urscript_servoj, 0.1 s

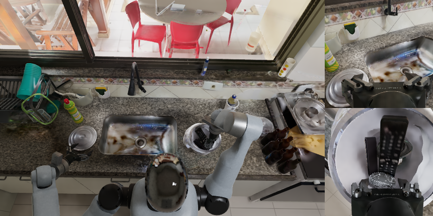R joints -101 -79 25 108 109 -29 -37, 357 -304 268, -16 -2 -99, 71 -70 -10, 72. L joints 142 -54 -114 -122 -52 35 52, 301 461 373, 76 -30 -58, -38 -92 -3, 102. Camera -157 19 1479, 56 -1 -83, 1 -100 2
servoj([-1.7669, -1.3803, 0.4431, 1.8932, 1.9095, -0.5100, -0.6455]) # right
rq_move(75) # right
servoj([2.4784, -0.9342, -1.9946, -2.1351, -0.9038, 0.6037, 0.9100]) # left
rq_move(0) # left

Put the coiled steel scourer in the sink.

rq_move(84) # right
